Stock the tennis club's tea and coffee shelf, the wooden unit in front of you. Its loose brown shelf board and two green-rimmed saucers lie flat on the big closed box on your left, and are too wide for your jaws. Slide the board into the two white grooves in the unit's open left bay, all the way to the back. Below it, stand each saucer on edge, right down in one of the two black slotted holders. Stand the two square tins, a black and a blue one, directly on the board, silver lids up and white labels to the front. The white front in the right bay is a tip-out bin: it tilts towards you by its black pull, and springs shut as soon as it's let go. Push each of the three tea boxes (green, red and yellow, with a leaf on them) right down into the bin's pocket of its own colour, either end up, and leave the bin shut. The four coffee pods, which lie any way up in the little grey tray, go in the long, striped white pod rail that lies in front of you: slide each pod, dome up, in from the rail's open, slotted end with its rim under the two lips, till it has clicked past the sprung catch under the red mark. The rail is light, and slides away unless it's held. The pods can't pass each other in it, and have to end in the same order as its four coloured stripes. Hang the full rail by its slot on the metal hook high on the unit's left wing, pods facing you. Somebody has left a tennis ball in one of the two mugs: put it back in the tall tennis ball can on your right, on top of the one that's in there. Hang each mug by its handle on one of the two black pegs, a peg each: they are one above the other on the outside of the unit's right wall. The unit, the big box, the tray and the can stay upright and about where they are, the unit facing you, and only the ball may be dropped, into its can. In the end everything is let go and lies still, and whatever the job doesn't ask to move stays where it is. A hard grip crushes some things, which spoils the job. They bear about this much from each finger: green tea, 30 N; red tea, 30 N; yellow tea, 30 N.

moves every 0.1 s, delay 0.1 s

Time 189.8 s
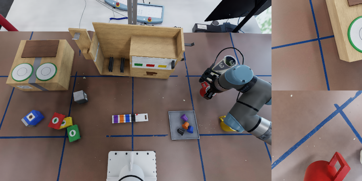C570 R613682319520596522561471574068 L292641317498600508598503483088

R457470546553500493490
R456470546554500494490
R456470545554500493490
R454470545554499494490
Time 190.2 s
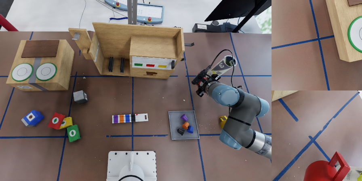C570 R605676329525579556558442556068 L292641317498600508598503483088

R454471547553499493490
R452471549552499493490
R454477551543499494490
R456481553533499496490
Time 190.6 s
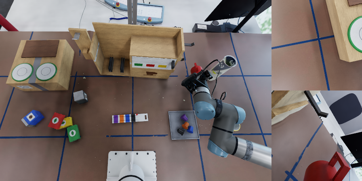C570 R593668343529541586553418521068 L292641317498600508598503483088

R464488545522499497490
R472493537513500499490
R483495525507500499490
R490498516503500500490
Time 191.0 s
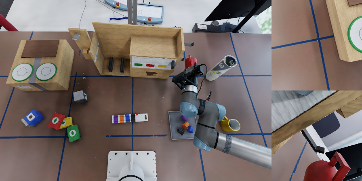C570 R585666353529525592551414507068 L292641317498600508598503483088

R494499508
R497499504
R498500502
hold
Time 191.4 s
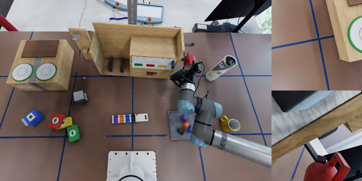C570 R584665355529524593551414506068 L292641317498600508598503483088

hold
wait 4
R494502500
R489504500
R485508501
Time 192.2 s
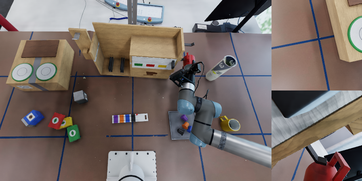C570 R583665356529524593551414506068 L292641317498600508598503483088

R482512500
R481514500
R480515500
R481514500
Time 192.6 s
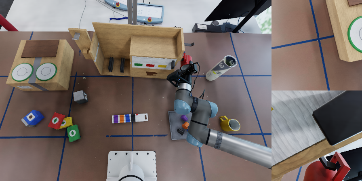C570 R580668356529524593551414506068 L292641317498600508598503483088

R482513500
R486510500500500500514
R491506499500500500514
R494504499500500500514
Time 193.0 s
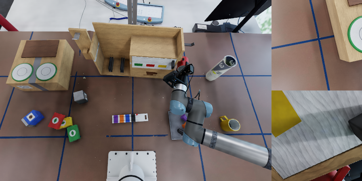C570 R576671356529524593551414506068 L292641317498600508598503483088

R497502499500500500514
R498501499500500500509
hold
hold
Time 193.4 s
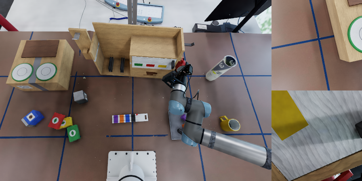C570 R575671356529524593552414506082 L292641317498600508598503483088

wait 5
R499499491
R497497482
R495495469
R494493458
R500490447
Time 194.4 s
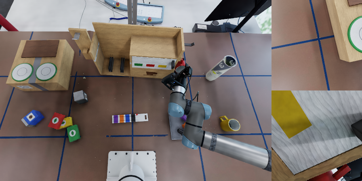C570 R574671351529524593552414506082 L292641317498600508598503483088

R506487438498500500500
R525489430488498500506
R542493424477497501506
R558498421466496502506
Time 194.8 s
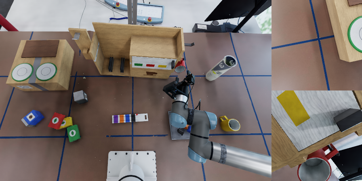C570 R576668336529529591552415510082 L292641317498600508598503483088

R569501420459495502506
R574503419455495502500
R576504418453494503500
R576503418452494503500
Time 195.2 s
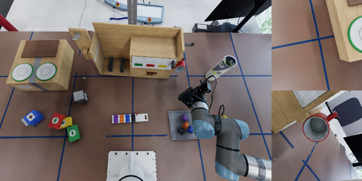C570 R593669317525558577552425540088 L292641317498600508598503483088

R577503418451494503500
R577502417451494503500
R577502416451494503500
R577502416451494504500
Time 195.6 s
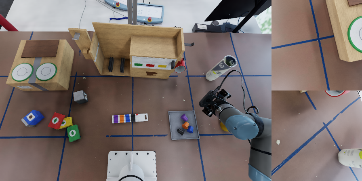C570 R610671300521582553551445566088 L292641317498600508598503483088

R577501416451494504500
R570501423455495504500
R564500430459495504500
R550500445468497503500
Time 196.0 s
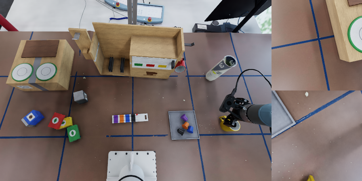C570 R631672278517598512548481586088 L292641317498600508598503483088

R539500458476497502500
R526499472484499502500
R516499483491499501500
R509500491495500501500
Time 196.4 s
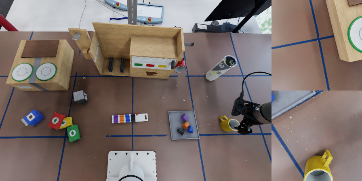C570 R639672269515599494546498589088 L292641317498600508598503483088

R505500495
R503500498
R502500499
hold
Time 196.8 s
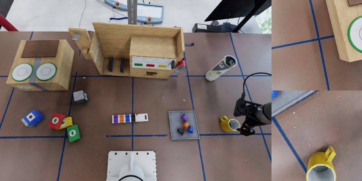C570 R640672268515599492546500589088 L292641317498600508598503483088

hold
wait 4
R502511499
R503522498
R505536497
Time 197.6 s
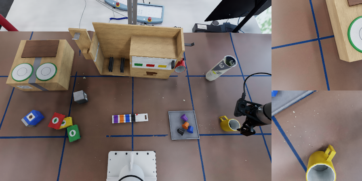C570 R641673268515599492546500589088 L292641317498600508598503483088

R506546496
R506551496
R506552496
R505545497
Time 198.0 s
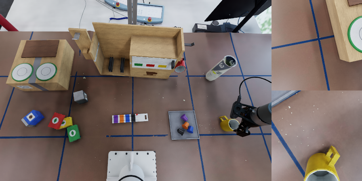C570 R643684267515598492546500589088 L292641317498600508598503483088

R504539497
R502526498500501500460
R500516499500501500460
R499509500500501500460
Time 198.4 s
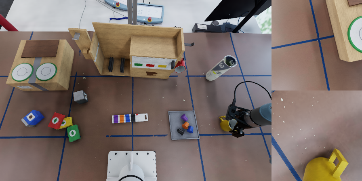C570 R644692266515598492547500588087 L292641317498600508598503483088

R498504500
R498502500500500500460
R499499500500500500460
R499499500500500500460
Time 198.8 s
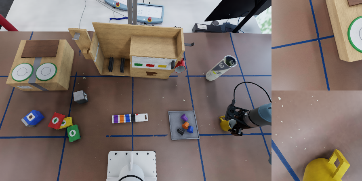C570 R644693266515598492547500588069 L292641317498600508598503483088

R498488502501500500460
R496478504
R485462521510501500490
R475450537519502499490
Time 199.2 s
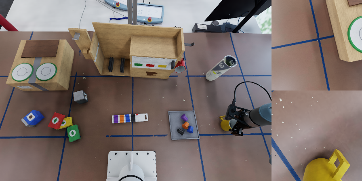C570 R643690267515599493547499588069 L292641317498600508598503483088

R462445554528503499490
R454443567535504498490
R448443574538504498490
R444443579540504498490
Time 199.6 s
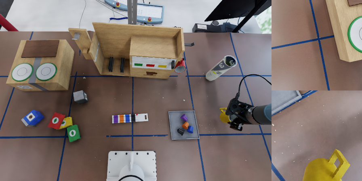C570 R635677280517597516549478584069 L292641317498600508598503483088

R441443581541504498490
R441443582542504498490
R440443582542504498490
R440442581543504498490
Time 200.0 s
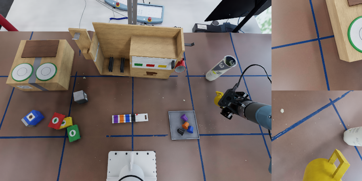C570 R622664300521586547551450570069 L292641317498600508598503483088

R440442581543505498490
R440441581543505498490
R440442580542505498490
R441442580542504498490
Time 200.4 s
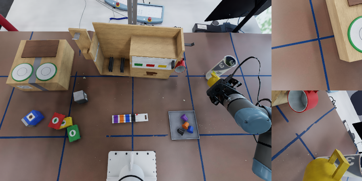C570 R610652317524567570552430549069 L292641317498600508598503483088

R441444580541504498490
R441446580539504498490
R447456576532503498490
R452465572524502499490
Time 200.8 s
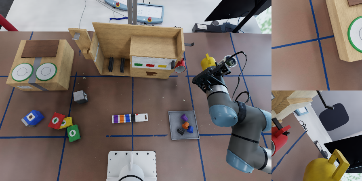C570 R594638339528536589552416517069 L292641317498600508598503483088

R463477559515502499490
R472485547509501500490
R482491531505501500490
R489495519
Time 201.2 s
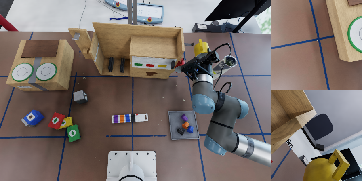C570 R586633351530525592551414507069 L292641317498600508598503483088

R494497510
R496498505
R498498503
R498499501
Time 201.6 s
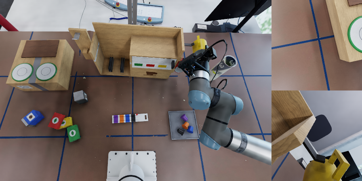C570 R585633355530523592551414505069 L292641317498600508598503483088

R499499501
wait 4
R496504498
R491508497
R486512497
R483515498
R481516499
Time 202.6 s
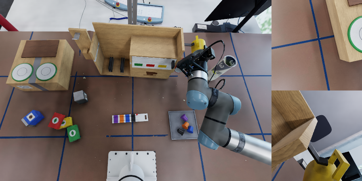C570 R582634355530523593551414505069 L292641317498600508598503483088

R481517500
R481516500
R482514500
R486510499499500500514
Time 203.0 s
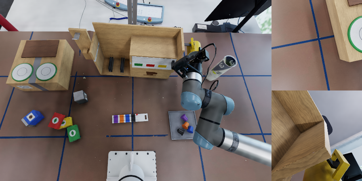C570 R578637355530523593551414505069 L292641317498600508598503483088

R490507499499500500513
R494504499500500500513
R497503499500499500513
R498502499500499500509
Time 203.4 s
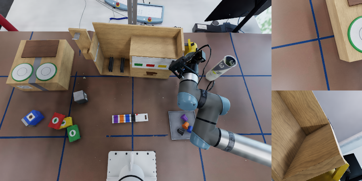C570 R576639355530523592551414505082 L292641317498600508598503483088

R499502499
R499502499
R500502499
hold
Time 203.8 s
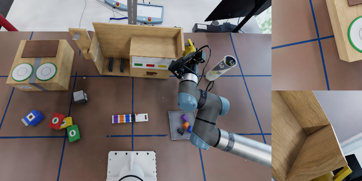C570 R575639355529523593551414505082 L292641317498600508598503483088

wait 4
R499498491
R498497483
R495494470
R494493460
